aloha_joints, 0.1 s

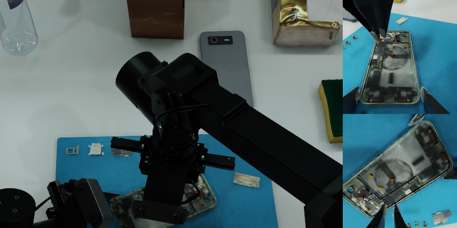R joints 39 131 108 -70 -2 -129, 332 -20 42, -6 3 -100, 21 98 2, 11. L joints -27 108 21 58 35 20, 275 52 12, 38 -83 -41, -91 -41 0, 73. Camera 3 0 860, 47 -2 -88, -1 -100 2
[-0.469, 1.883, 0.369, 1.014, 0.604, 0.350, 0.86, 0.677, 2.287, 1.884, -1.223, -0.040, -2.247, 0.12]

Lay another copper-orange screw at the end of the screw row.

[-0.469, 1.883, 0.369, 1.014, 0.604, 0.350, 0.71, 0.690, 2.259, 1.840, -1.205, -0.063, -2.187, 0.12]
